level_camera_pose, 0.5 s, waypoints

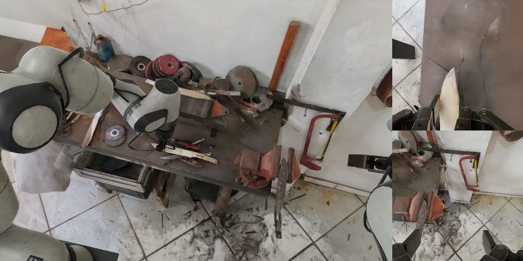R 413 564 267, 9 88 47, 98 -1 -19, 88. L -132 920 516, -13 99 -1, 19 3 98, 30. Camera 957, 0 84 54, 100 0 0
R603641317509588547598499481088 L467730379487599499519503598030

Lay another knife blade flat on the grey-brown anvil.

L467730379488599498519504598019
